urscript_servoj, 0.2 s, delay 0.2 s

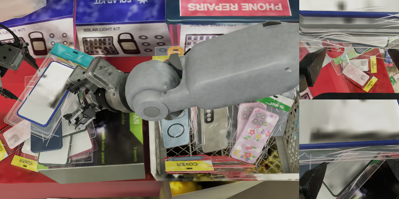R joints -122 -71 93 111 129 -17 24, 446 182 440, 37 58 -72, 84 -54 0, 88. L joints 111 58 -55 -67 -65 -32 82, 507 282 446, -20 -31 -93, -85 53 0, 88. Camera 117 62 1123, 39 -8 -92, -21 -98 0
servoj([-2.1338, -1.2446, 1.6190, 1.9315, 2.2493, -0.3054, 0.4256]) # right
rq_move(0) # right
servoj([1.9345, 1.0139, -0.9609, -1.1697, -1.1385, -0.5591, 1.4246]) # left
rq_move(0) # left

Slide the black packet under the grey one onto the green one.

servoj([-2.1435, -1.3145, 1.6516, 1.9300, 2.3735, -0.2149, 0.6136]) # right
servoj([2.0375, 1.0772, -1.0281, -1.0292, -1.1695, -0.6882, 1.5234]) # left
